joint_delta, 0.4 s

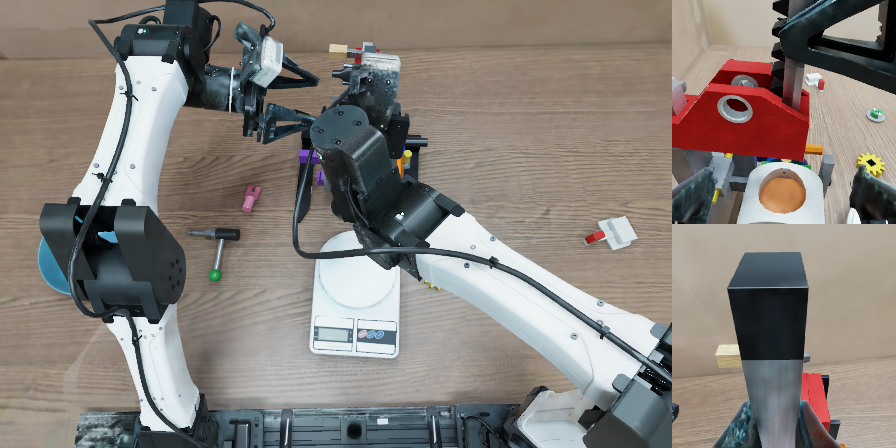R joints 45 95 75 3 48 16, 429 -17 322, 98 -9 -20, -10 -99 -4, 15. L joints -3 128 123 -74 76 78, 441 58 280, -2 -97 -24, -100 1 2, 62. Camera 65 26 792, 35 0 -94, -3 -100 -1

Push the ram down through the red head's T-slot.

R503530513435491494496 L500500500500500500501
